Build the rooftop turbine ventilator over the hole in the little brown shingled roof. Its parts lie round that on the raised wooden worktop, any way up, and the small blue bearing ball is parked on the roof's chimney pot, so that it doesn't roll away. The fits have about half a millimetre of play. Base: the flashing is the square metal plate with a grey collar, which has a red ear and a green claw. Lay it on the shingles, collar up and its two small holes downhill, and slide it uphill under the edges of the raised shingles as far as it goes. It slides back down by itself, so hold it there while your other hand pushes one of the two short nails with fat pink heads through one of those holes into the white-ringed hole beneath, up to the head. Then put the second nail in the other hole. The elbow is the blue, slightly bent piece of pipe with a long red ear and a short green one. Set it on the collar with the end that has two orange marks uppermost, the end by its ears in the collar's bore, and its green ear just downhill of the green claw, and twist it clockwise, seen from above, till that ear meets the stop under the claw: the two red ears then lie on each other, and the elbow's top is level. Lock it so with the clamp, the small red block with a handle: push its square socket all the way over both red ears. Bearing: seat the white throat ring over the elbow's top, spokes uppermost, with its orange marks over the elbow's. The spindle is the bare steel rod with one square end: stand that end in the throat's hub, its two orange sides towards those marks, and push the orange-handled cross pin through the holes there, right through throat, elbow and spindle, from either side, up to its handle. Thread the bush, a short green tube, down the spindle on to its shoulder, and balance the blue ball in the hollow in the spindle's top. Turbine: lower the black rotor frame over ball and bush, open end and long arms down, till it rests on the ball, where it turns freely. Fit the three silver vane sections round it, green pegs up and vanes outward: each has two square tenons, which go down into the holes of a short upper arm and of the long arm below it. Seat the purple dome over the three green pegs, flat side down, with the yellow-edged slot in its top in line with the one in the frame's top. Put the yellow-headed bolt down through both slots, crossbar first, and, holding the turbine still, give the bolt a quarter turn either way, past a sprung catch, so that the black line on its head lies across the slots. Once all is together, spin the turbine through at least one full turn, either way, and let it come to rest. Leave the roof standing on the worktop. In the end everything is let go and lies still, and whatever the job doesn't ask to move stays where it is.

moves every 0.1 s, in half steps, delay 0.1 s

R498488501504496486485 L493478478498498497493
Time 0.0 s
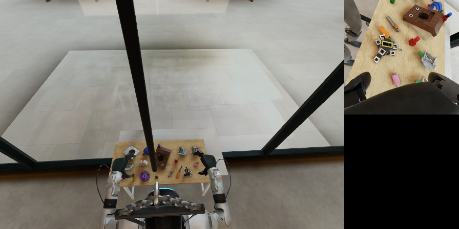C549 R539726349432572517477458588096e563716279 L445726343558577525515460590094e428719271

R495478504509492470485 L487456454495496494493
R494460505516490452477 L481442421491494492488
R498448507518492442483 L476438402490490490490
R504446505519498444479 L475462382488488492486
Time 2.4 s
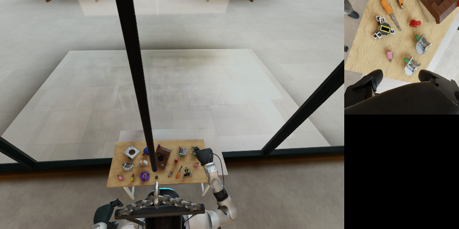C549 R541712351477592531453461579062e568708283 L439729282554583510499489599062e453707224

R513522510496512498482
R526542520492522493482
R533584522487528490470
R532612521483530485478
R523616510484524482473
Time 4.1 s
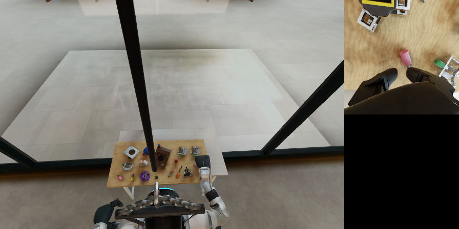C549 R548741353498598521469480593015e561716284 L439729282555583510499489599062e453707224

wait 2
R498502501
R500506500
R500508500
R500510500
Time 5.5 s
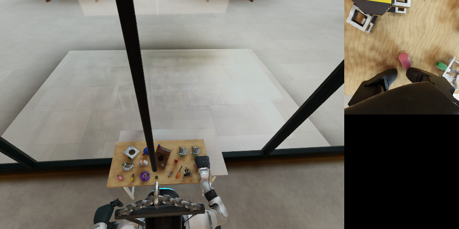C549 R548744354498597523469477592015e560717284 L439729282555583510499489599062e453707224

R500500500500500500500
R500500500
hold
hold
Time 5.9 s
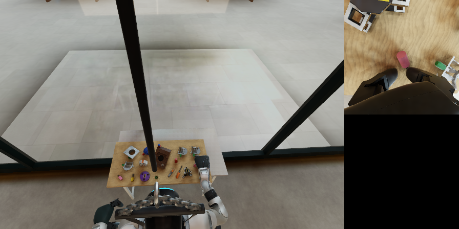C549 R548744355498597524469477592015e560717284 L439729282555583510499489599062e452708225

R500482497 L495500535508516501500
R499462498 L491500569517530502500
R499464498 L487506612521542507507
R498478501 L486512631520544512507
R501492502 L487516645515538522509
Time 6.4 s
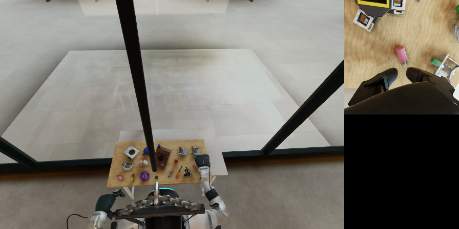C549 R547740354498597523468478592015e561716284 L437728300553584508524476594062e438714238

R503496500 L489516647510532525508
R503496500 L495514645503524533512
R503496500 L495510645503518539511
L496510643502510547513
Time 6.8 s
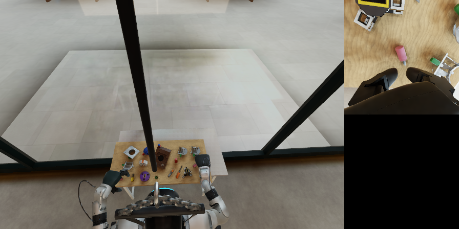C549 R548739354499597523469478592015e561716284 L436729323541591506543475587067e427717261

L496510643499504554511
L492506641503500564514
L488502637504498573512
L483500623510496577511
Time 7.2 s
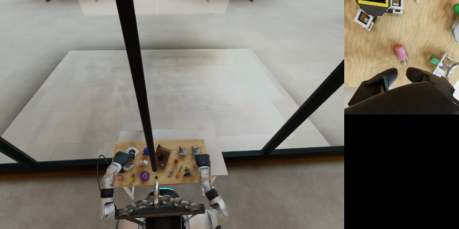C549 R548739354498597523469477592015e561716284 L437729352507600507554491584077e428712287

L480500610511496578508
L474496592517496570507
L474498580518498565506
L478510556517500548505
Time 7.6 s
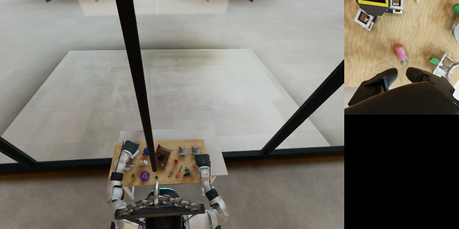C549 R548739354498597523469477592015e561716284 L435732368467594513554507584081e434706300

L484516544516500536500
L487504526513500520500
L492482522512500511500
L496476514508500507500
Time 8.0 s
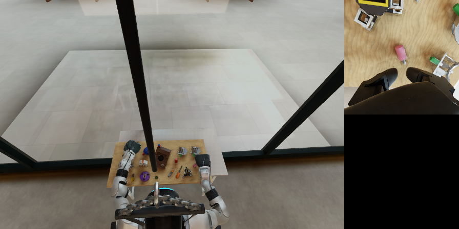C549 R548739354498597523469477592015e561716284 L434737371456588517554511584081e438706304

L496474514507500505500
L497474512507500505500
L497474512507500505500
L500478513505500503500
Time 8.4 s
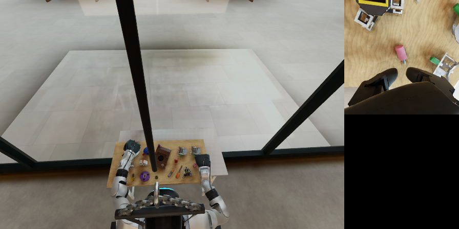C549 R548739354498597523469477592015e561716284 L433736372454587517553512584081e438705304

L500482510
L499490506
hold
hold
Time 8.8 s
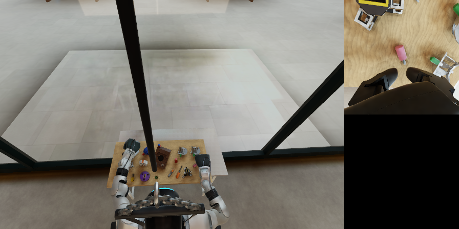C549 R548739354498597523469477592015e561716284 L433734373454587518553510584081e438705305

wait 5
L500510500
L501520502
L501522502503500500500
L500520500
L501516502
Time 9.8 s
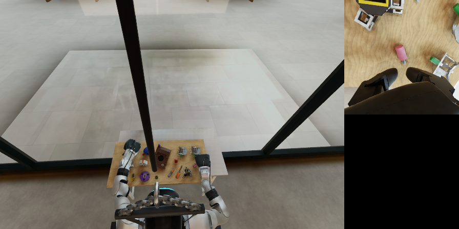C549 R548739354498597523469477592015e561716284 L433737373453586520553509584081e439705305

L502522499
L500524497
L502520499
L502516499
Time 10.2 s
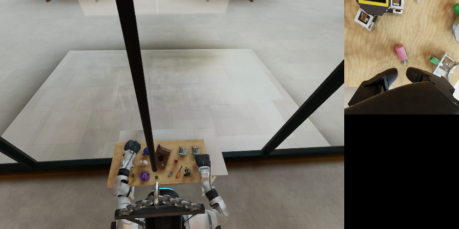C549 R548739354498597523469477592014e561716284 L433739373453586520553509584081e440706305

L500512497
L502506499
L503504500
L502504499
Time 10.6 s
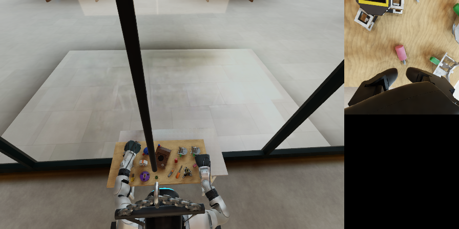C549 R548739354498597523469477592014e561716284 L433740373453586519553510585081e440706305

L504504499500500500460
L503502500500500500460
L502502499500500500460
L499502498499500498460
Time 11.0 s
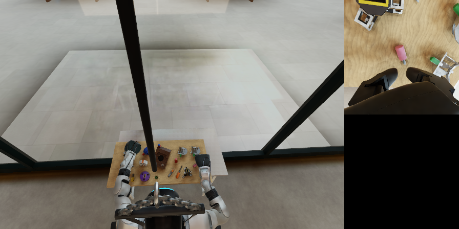C549 R548739354498597523469477592014e561716284 L433741373453586520553509584070e441706305

L499502498499500498460
L499502498499500498460
hold
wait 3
R479476506508490507507 L499488498
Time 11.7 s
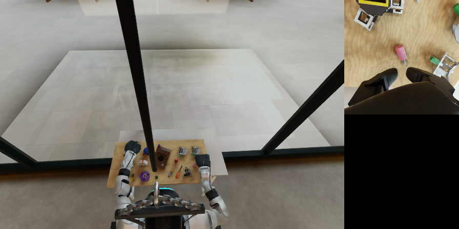C549 R548739354498597523469477592014e561715285 L433741373454586520553509584070e440706305

R458452515514482512507 L499474498
R427426520523466520513 L536446500500502477490
R408412522528456526512 L571424503502504455490
R399408514532450528519 L596426498502506435490
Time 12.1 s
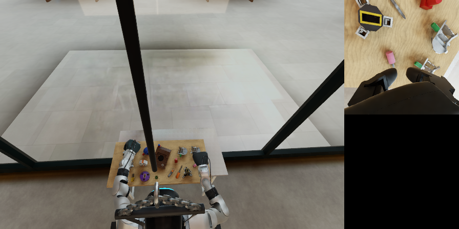C549 R540731357487594531460467585017e561715286 L435736373458589517553508585070e439706305

R397408508535448528516 L603438495500506429490
R398414497535448528522 L604444489499510424490
R401418491535450528518 L603446485496512424490
R408422484538450531523 L595440481496514424490
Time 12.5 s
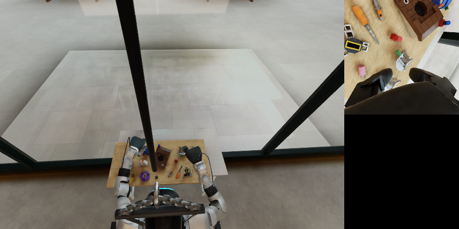C549 R521714359459581543445441559033e559714290 L454726371503599515555486582070e441707305

R411424478538452531519 L593436479496518424490
R416430472536452535523 L583434473494520425490
R422436470534454537519 L578432469496522427490
R430446466531456539517 L569428465496522427490
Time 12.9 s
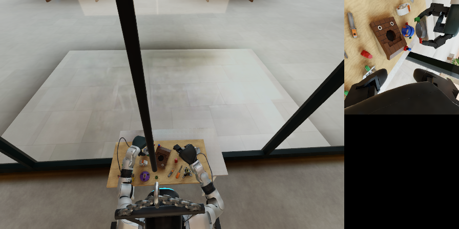C549 R507701355433559544447420527050e556715293 L469717367546588508552466578070e444710305

R435450463529458540513 L563426463494524428490
R443458464525462539510 L555424459495526430490
R453466466520468535507 L545424457498528430490
R459476474514474527506 L535430457499526437490
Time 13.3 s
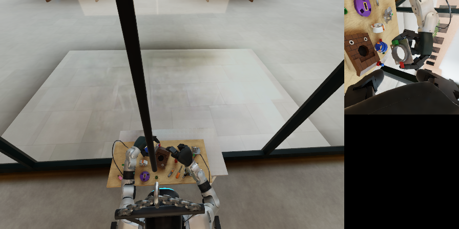C549 R497693350413535536464407503058e552717295 L479705360578562495545449573070e448713304

R463482479510478523505 L529438459499526444490
R474490487506486513505 L525452467501520456490
R485496494502492506505 L523464471503518465490
R490498497500496503505 L516478482502510480490
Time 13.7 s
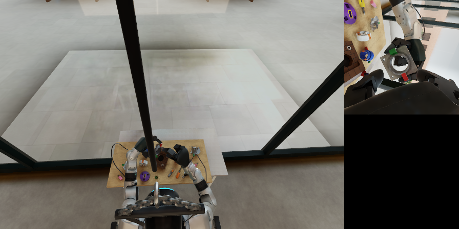C549 R493691347408525531473404496058e549718297 L482698355591539486537438569070e451715303

R492498496500496503505 L510486490503506490490
R492498496500496503505 L508494494
R493500498500496500505 L506496495
R493500498 L506496495
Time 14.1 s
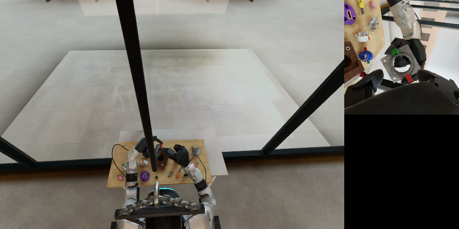C549 R493691347408524530473404496059e549718297 L483696354593534484535436568070e452716303

R496500498 L506496495
L506496495
L506498498
hold
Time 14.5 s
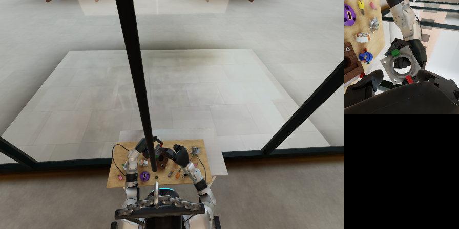C549 R492691347408525529473404495059e549718297 L484696354593534483536435567070e452716303

hold
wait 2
R489502506
R481504508
R477506510
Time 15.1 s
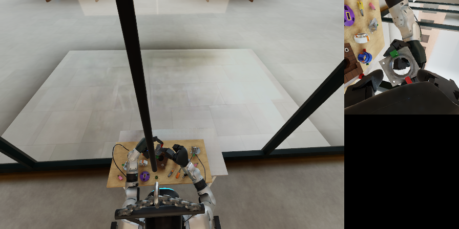C549 R491691347407524527474403495059e548718298 L484696354593534483536435567070e452716303

R483508511
R489506509
R491506507
R488506507
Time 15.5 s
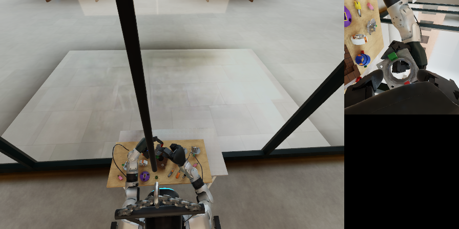C549 R488692348407524527474404496059e545718299 L484696354593534483536435567070e452716303

R485506507
R485506507
R491504505
R497504505
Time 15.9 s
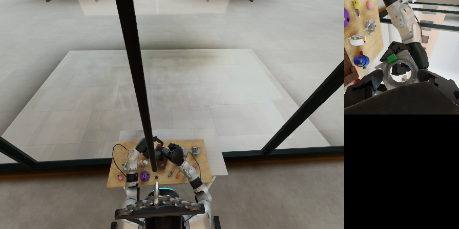C549 R485692349407524527474404496059e544718300 L484696354593534483536435567070e452716303

hold
hold
R500500500502500499460
R500500500502500499460
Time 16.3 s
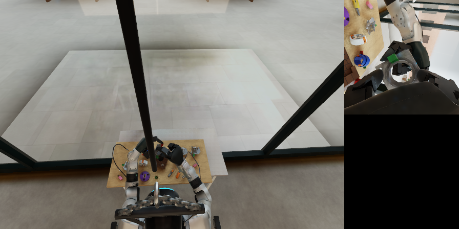C549 R486693350407524528474404496052e544718300 L484696354593534483536435567070e452716303

R500500500502500499460
R500500500502500499460
R500502500502500499460
R500502500502500499460
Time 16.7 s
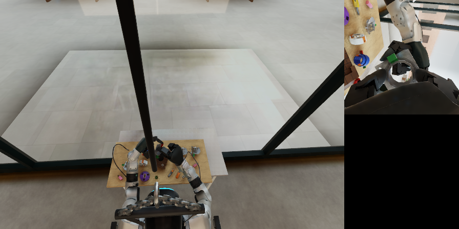C549 R486692350407524528474404496049e544718300 L484696354593533483535435567070e452716303

hold
hold
hold
hold
L499502498500500500520
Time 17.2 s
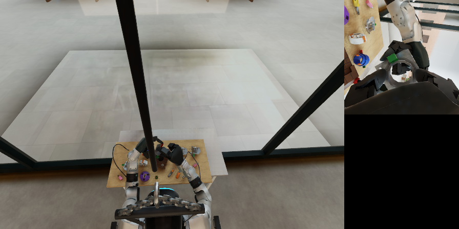C549 R486692350407524528474404495049e544718300 L484696354593533483535435567070e452716303

L499502498500500500520
L499500498500500500517
L498500501500500500511
R503496500 L498500501500500500508
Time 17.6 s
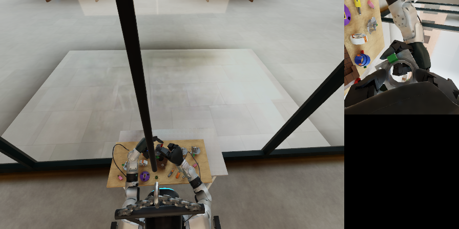C549 R485693350407525528472404495049e544718300 L484696354593534483536435567078e452716303

L498502501500500500506
L500500500500500500505
hold
hold
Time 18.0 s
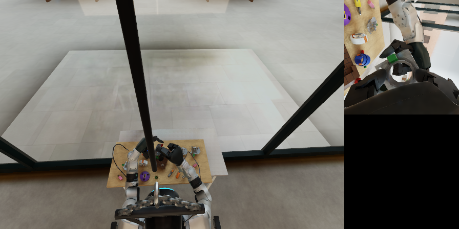C549 R485693350407525528472404495049e544718300 L484696354593534483536435567081e452716303

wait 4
L487494503
L475488507
R528504516493508491490 L459482509
R556508532484516480490 L452482510
R595522542474528467490 L465488507
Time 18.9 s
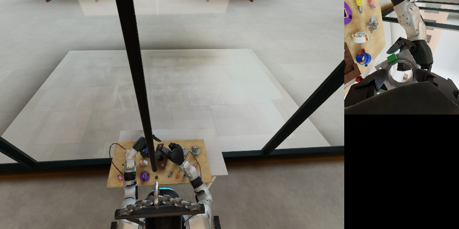C549 R490693352410531531467406499049e547716300 L478693355592534483536436567081e450714304

R613530543465534462490 L484494502
R624538534461536457490
R621538524459534458490
R616544511458534460490
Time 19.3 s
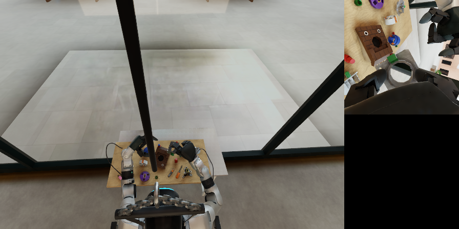C549 R511701358430561537446421528049e558711296 L476693355593533483536436568081e448712305

R609546503455534462490
R601550492453534463490
R596556485449534464490
R588560476447534468490
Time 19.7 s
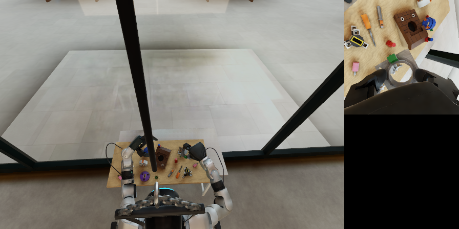C549 R529711356455585526437448559049e566706290 L476693355593533483536435567081e448712305

R584562471447534468490
R575568463445534472490
R569572458443536474490
R558578451441536478490
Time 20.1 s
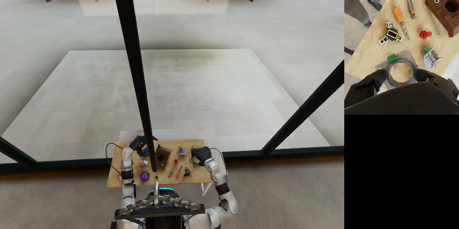C549 R541722349473596502444483581049e569703287 L476693355593533483536435567081e448712305

R555580447441536478490
R544574455455530482490
R534568465468522485490
R522548483484514490490
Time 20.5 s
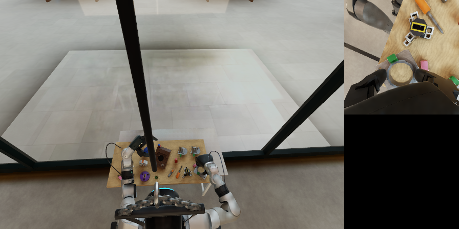C549 R547735341480595477458513590049e570703285 L476693355593533483536435567081e448712305

R518534494491508492490
R516518498498506494490
R514510502499504496490
R511504501
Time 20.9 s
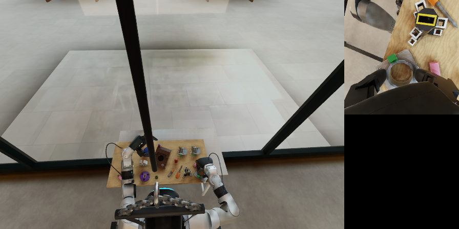C549 R548739339481595474460517590049e569705285 L476693355593533483536435567081e448712305

R512502503
R511502501
R511502501
R510500503
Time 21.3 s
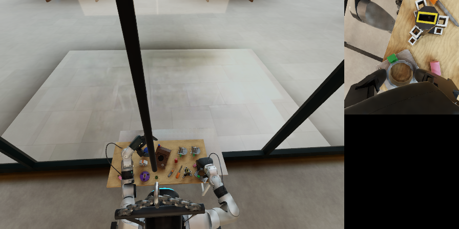C549 R548739339481595474460517590049e569705284 L476693355593533483536435567081e448712305

R507500502
R504500502
hold
hold
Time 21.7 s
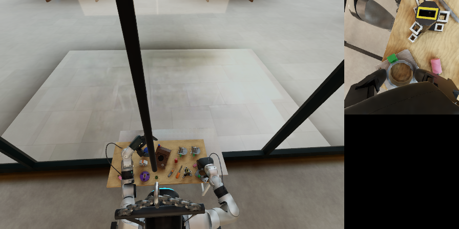C549 R549739340482595474461517591049e569705284 L476693355593533483536435567081e448712305

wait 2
R500504500
R500508500
R500512500
R499514498
R499512498
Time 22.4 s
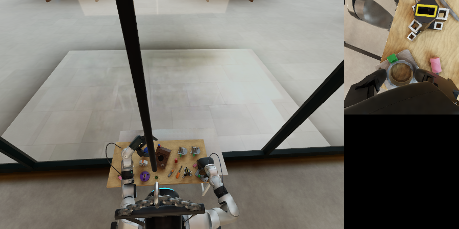C549 R549740340482595475462517591049e569705284 L476693355593533483536435567081e448712305

R498508497
R498504497
R498504497
R498504497
R498504497
R498504497
R498504497
R499504498499498498520 L471502492505488496500
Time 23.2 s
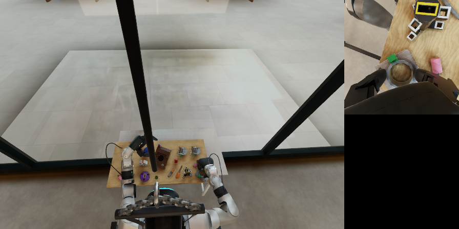C549 R549741340483595475462517591049e569705284 L476693355593533483536435567081e447713303

R499504498499498498520 L441502483509476493500
R499504498500500500517 L407508464516462495500
R500498500500500500511 L392512450519454498500
R500498500500500500509 L388516433522448508500
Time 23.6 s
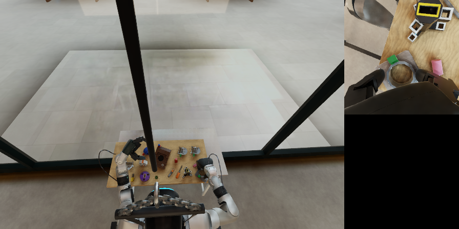C549 R549741340483595475461517590055e569705284 L462696350595532503521431569081e443718295

R500500500500500500507 L394516424524446514500
R501486502500502500506 L404514423525446526500
R501470502501502502506 L414516427523446533500
R501454502501502502506 L419522447521448537500
